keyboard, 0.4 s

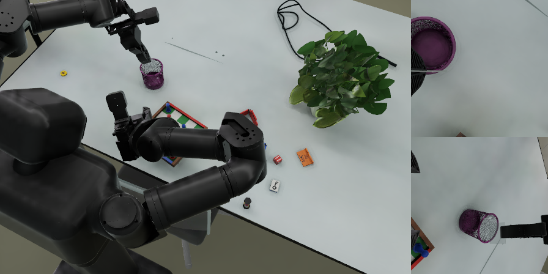R -225 1034 703, -9 60 80, 96 -16 23, 61. L -212 1066 961, 33 94 -4, 6 -6 -100, 1. Camera 1236, 0 86 51, 100 0 0

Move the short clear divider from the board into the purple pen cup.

L> d3 f2 w14 i2 x1
